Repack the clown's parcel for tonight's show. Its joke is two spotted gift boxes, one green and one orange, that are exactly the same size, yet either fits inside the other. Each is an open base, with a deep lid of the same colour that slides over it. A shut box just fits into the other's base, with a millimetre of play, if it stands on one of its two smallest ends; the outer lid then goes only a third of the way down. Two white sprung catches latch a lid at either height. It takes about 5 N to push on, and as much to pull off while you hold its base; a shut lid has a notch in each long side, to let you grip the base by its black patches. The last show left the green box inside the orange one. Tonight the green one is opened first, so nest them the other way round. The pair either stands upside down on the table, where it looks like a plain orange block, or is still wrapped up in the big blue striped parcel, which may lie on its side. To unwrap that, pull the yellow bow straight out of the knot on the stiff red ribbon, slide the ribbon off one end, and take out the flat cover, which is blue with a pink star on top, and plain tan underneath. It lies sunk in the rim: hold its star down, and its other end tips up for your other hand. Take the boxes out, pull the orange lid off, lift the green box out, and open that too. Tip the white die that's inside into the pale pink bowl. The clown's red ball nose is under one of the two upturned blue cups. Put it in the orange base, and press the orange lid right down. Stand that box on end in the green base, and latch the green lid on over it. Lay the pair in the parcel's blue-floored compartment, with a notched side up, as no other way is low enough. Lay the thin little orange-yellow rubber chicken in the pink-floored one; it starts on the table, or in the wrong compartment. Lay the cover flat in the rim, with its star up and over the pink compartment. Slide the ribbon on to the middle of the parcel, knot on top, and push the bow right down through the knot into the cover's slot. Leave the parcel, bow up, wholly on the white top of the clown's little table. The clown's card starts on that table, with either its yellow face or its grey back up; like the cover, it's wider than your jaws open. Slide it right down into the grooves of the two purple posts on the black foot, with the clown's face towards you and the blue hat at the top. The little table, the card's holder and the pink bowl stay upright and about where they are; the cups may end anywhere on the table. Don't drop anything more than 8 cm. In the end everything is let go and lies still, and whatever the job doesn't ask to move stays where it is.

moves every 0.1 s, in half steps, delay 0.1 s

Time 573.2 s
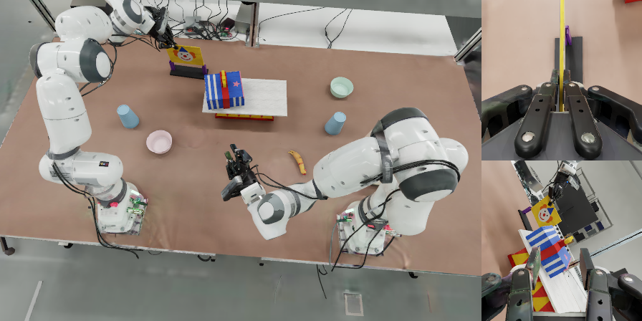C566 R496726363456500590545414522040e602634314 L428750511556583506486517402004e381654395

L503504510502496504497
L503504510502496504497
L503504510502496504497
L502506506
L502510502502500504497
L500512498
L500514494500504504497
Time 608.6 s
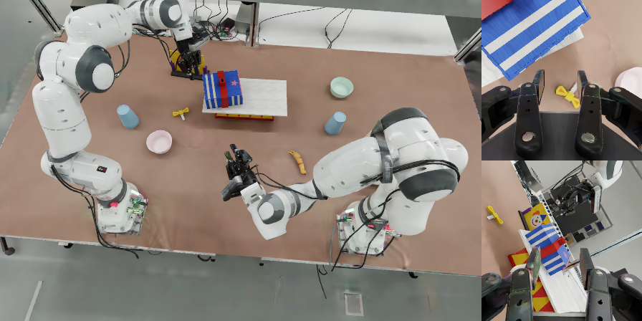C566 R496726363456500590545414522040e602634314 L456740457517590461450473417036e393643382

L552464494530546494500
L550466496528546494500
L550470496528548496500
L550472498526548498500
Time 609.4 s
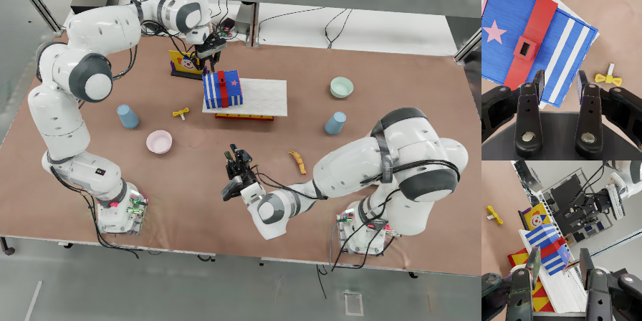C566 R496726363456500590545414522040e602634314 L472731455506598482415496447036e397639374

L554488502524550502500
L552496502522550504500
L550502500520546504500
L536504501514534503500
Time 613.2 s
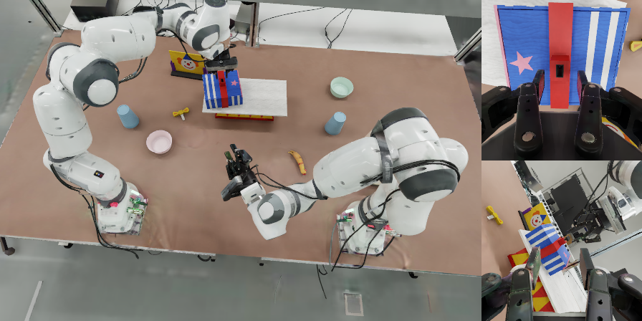C566 R496726363456500590545414522040e602634314 L485737455501600501401501483036e402640373

L498500496498502502524
L498500496498502502524
L498500496498502502523
L498500496498500500512
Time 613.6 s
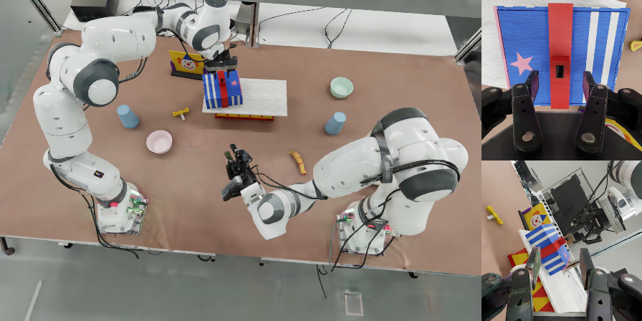C566 R496726363456500590545414522040e602634314 L485737455500600501401501484054e402640373

hold
hold
hold
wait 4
L500512498
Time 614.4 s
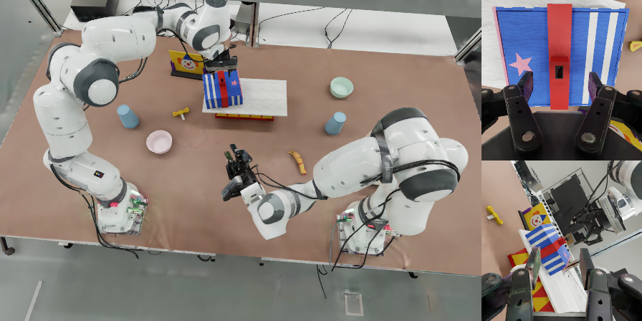C566 R496726363456500590545414522040e602634314 L485737455500600501401500484060e402640373

L500524498
L500534498
L500540500
L502538502
L502528502
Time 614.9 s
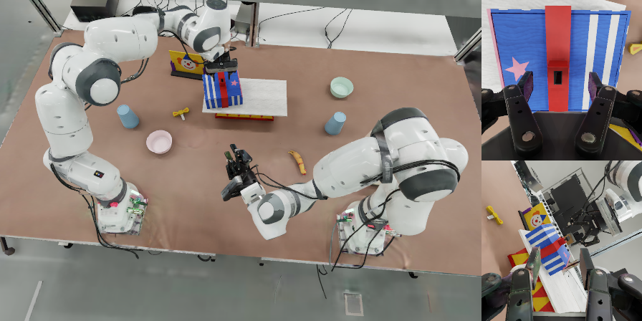C566 R496726363456500590545414522040e602634314 L485741454499600499401499484060e402641374

L500524502
L498520502
L498522502
L496524502
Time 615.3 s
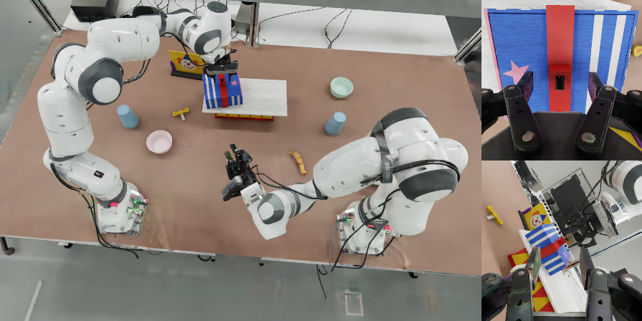C566 R496726363456500590545414522040e602634314 L486744454500600498401499484060e403642375

L496524502
L496520502
L494514502506500500500
L494508504506500500500
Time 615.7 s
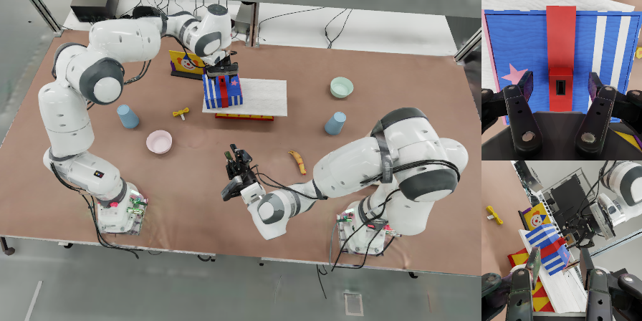C566 R496726363456500590545414522040e602634314 L486746454500600498401500484060e403643376

L494506504506500500500
L494506504506500500500
L494506504506500500500
L494506504506500500500
L494506500
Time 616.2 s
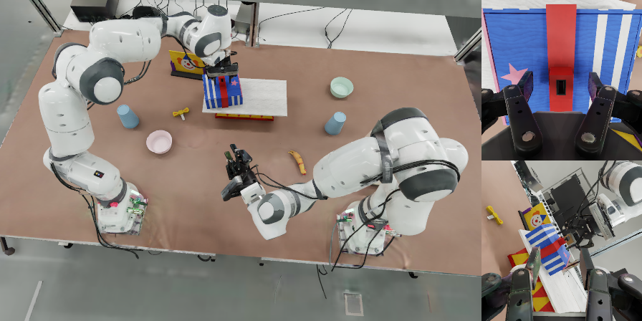C566 R496726363456500590545414522040e602634314 L486746455500600499401500485060e403643376

L494502498
L492498499
L492494499
L494494500
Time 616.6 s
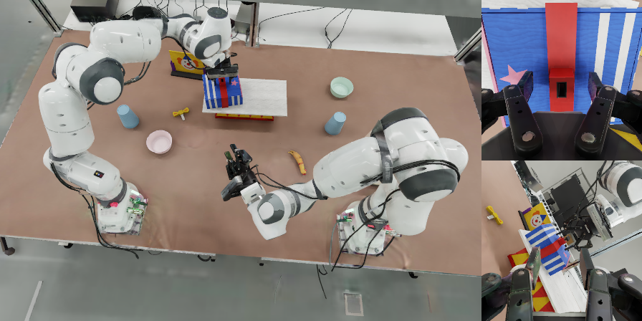C566 R496726363456500590545414522040e602634314 L486748455500600500401500485060e403643376

L494494500
L494494500
L494494498
L494494498
L494494498
L492494499
L492494499
L494494498
L494494498
L494494498
L494494498
L494494498
L494494496
L496494496
L496494496
L496496496
L498498496
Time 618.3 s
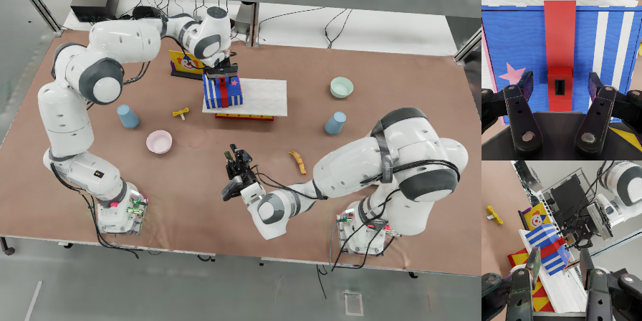C566 R496726363456500590545414522040e602634314 L486747455500600500401500485060e403642376

L498498498
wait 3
L498498498500498500460
L498498498500498500460
L498498498500500500460
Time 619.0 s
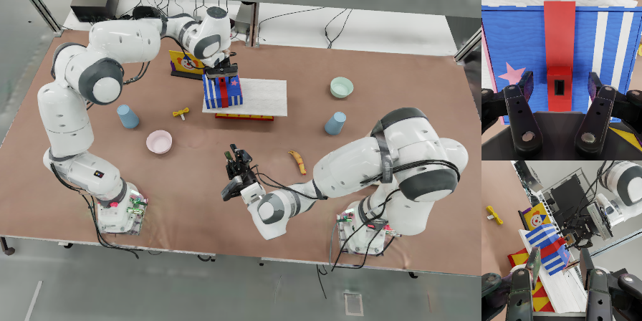C566 R496726363456500590545414522040e602634314 L486747455500600500401500484052e403642376

L498498498500500500460
L498498498500500500470
L498500498500500500476
L498500498500500500476
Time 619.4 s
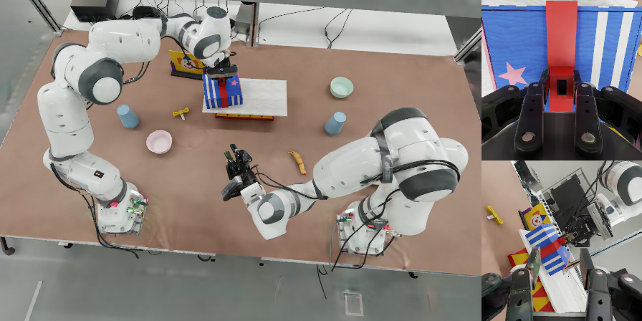C566 R496726363456500590545414522040e602634314 L485747455500600500401500484024e403642376

L498500498500500500476
hold
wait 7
R502496520507504489540 L500470498
R503492540513508481540 L500440496
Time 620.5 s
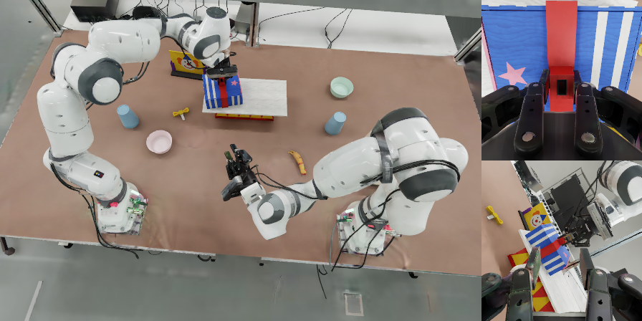C566 R496726363456500590545413522040e602634314 L485747455501600501401501484024e403642375

R504490550516510475540 L500422496
R503488560518514473532 L501396492500488500490
R499486566520514468520 L507382487500478498490
R494488559520514470507 L513386485498476496490
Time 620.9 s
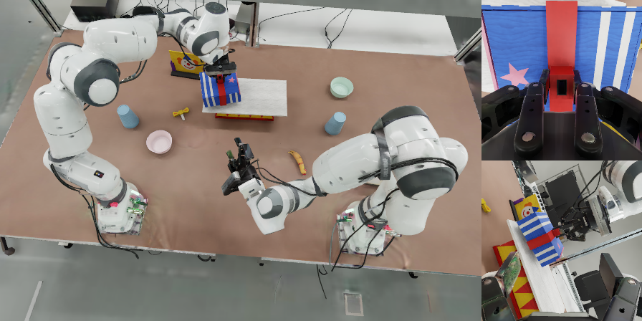C566 R498725370461499592535408514081e601634316 L483740454499600502402499481024e401640373

R493488567522516466500 L520392478498468494490
R494486575523516462500 L524400470495458492490
R494484585523518458500 L526406466495452492490
R495482591523520456500 L527408462495448492490
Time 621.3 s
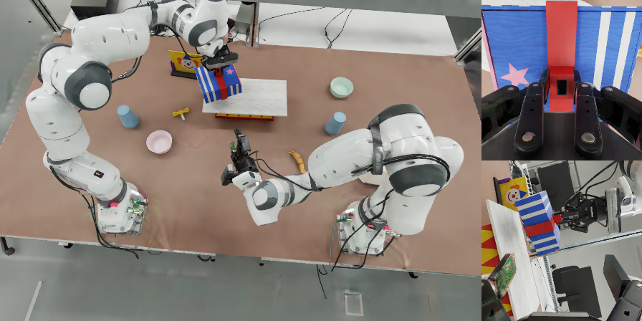C566 R500724379468496595520402502085e599635318 L482727452498600503407499464024e399636368

R493480591523520456500 L527412462496448494490
R493480589523520454500 L527414462496448494490
R491482589523522454500 L527420462496448494490
R491482589523522454500 L525426462495446492490
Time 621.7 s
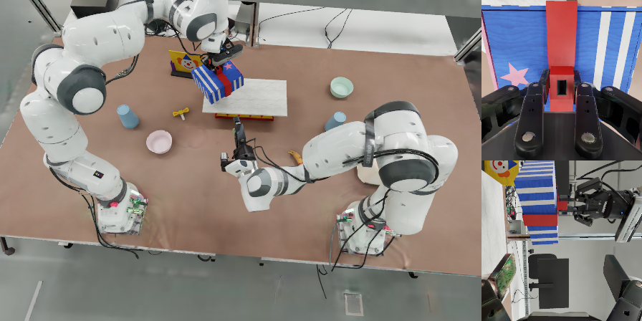C566 R501721393478493597497400492085e597637321 L483718447498600503420500440024e398634363

R487486563516514467500 L525432462495446492490
R485492537511508481500 L523434462496446494490
R483492515507502489500 L523440462496448494490
R484490505506498494500 L523442462493448492490
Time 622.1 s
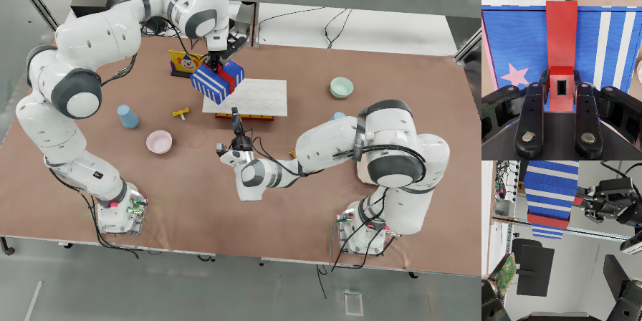C566 R502721402485490598481403487085e594640324 L483712443497600503440501420024e397632360

R486490503506498496500 L523446462495448490490
R486488503 L521448462495446490490
R486488503 L521454460495446490490
R486488503 L519458456497448488490
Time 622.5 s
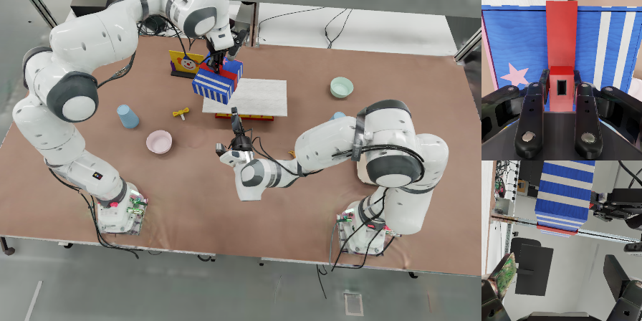C566 R502721402485490598480403487085e593640324 L484708439498600503465502406024e396631357

R486488503 L517466455497448486490
R486488503 L517470455499448486490
R486490503 L517474459501448482490
R488494501 L519478460500450478490
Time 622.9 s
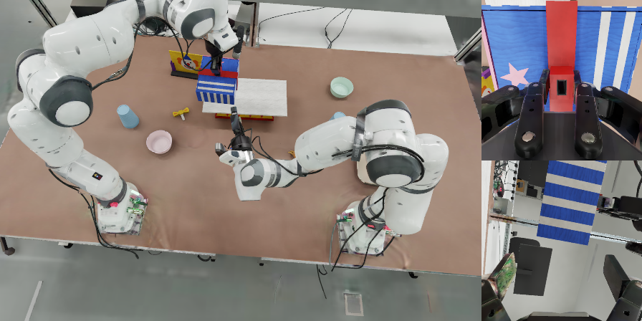C566 R501720402485489598479403486085e593640324 L484706434500600503492503400024e394629353

R492498501 L521484460502450476490
R496500498 L519488460502450474490
L519490462502454474490
L517490465502460474490
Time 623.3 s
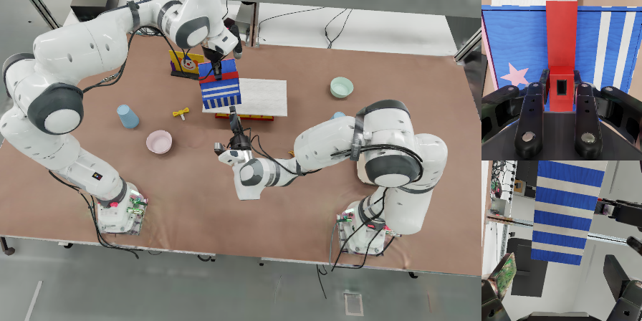C566 R500719402484488598479403485085e593640325 L485707429507600505519504402024e391627347

L518486471502466476490
L518480479502478480490
L521478480502480480490
L523476482502478480490
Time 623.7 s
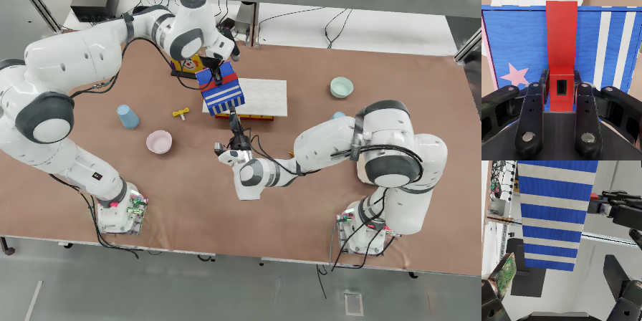C566 R500719402484488598479404484085e593640324 L484710426512599509535504407024e387626341

L525478480502476478490
L525476480502478480490
L525472482501486482490
L527468484501492486490
